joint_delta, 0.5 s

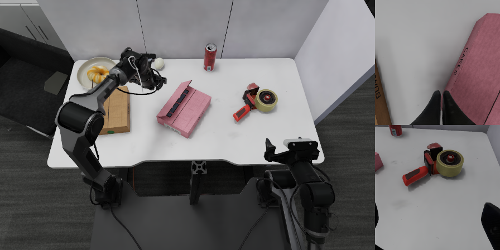R joints 4 -3 -26 -2 63 1, 103 -309 247, 87 2 -50, 3 -100 1, 100. L joints -27 98 -81 3 59 -20, 369 151 190, 27 -10 -96, -10 -99 7, 0. Camera -187 14 934, 46 -1 -89, 0 -100 1

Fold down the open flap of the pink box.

L458630397494460460500
